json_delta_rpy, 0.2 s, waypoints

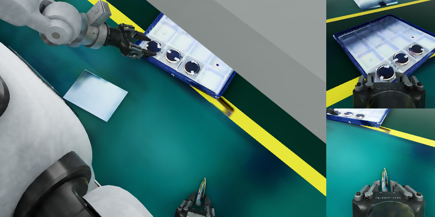R 243 -208 10, 63 34 -70, 48 -88 0, 26. L 455 185 28, 67 -33 -67, -45 -89 0, 52. Camera 15 -307 985, 31 31 -90, 71 -70 0

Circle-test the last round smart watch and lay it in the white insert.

{"right": {"position": {"x": -1.4, "y": -0.1, "z": 15.2}, "rotation": {"roll": 0.0, "pitch": 0.1, "yaw": 0.0}, "grip": 0.31}, "left": {"position": {"x": -2.1, "y": 0.8, "z": 14.3}, "rotation": {"roll": 0.0, "pitch": 0.0, "yaw": 0.1}, "grip": 0.59}}
